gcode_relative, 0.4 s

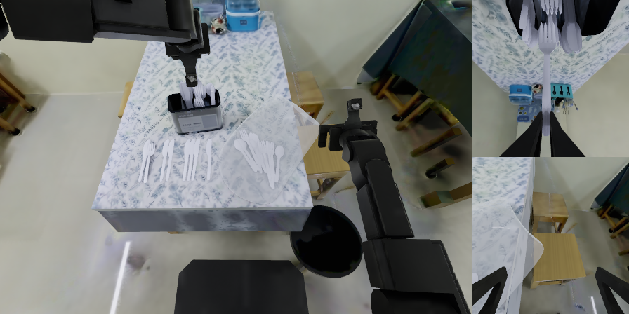R 615 -283 155, 85 -10 -52, -1 -98 17, 99. L 753 148 303, 63 8 -77, -12 99 0, 8. Base. Camera 218 25 652, 50 0 -86, 1 -100 0

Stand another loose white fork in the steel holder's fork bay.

T2 G91 G1 X1.4 Y0.0 Z-19.3 A0.8 B-0.7 C-0.6 S0.0
